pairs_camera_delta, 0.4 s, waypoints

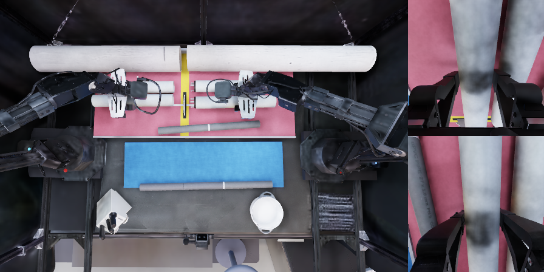R 115 -120 780, -27 8 96, 0 -100 8, 38. L -250 -126 777, 26 7 96, -1 -100 7, 42. Camera 861, 1 -8 -100

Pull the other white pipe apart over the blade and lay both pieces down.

R: position x=+5 y=-4 z=+13 rotation rx=+0.1 ry=+0.5 rz=+0.2 grip=+11 | L: position x=-3 y=+1 z=+12 rotation rx=-0.4 ry=-0.4 rz=+0.1 grip=+15
